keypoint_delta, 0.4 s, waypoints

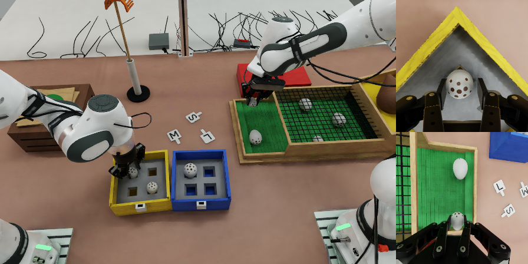R 227 782 744, -13 99 -11, -99 -13 -5, 37. L -231 796 426, 0 100 0, 62 0 79, 44. Camera 869, 0 80 60, 100 0 0

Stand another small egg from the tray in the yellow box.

R502491499499499500508502501 L498483499498500497503500505
